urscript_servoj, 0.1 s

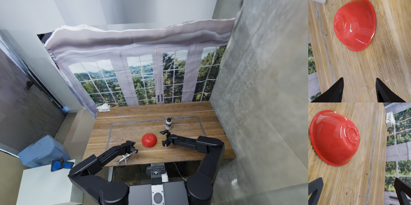R joints -64 41 102 -89 2 -1 -1, 489 -84 125, 49 74 -46, 53 17 83, 99. L joints 49 -54 -75 103 -5 -29 -15, 437 182 118, 51 -48 -71, -68 28 -68, 44. Camera -65 0 1227, 68 -3 -74, -8 -100 -3
servoj([-1.1185, 0.7135, 1.7859, -1.5508, 0.0275, -0.0125, -0.0200]) # right
rq_move(2) # right
servoj([0.8478, -0.9426, -1.3042, 1.7905, -0.0895, -0.5067, -0.2691]) # left
rq_move(142) # left

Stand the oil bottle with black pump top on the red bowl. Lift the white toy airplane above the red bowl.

servoj([-1.0843, 0.7441, 1.7531, -1.4910, -0.0704, -0.0427, -0.0978]) # right
rq_move(1) # right
servoj([0.8018, -1.0030, -1.2906, 1.8079, -0.0102, -0.4748, -0.2660]) # left
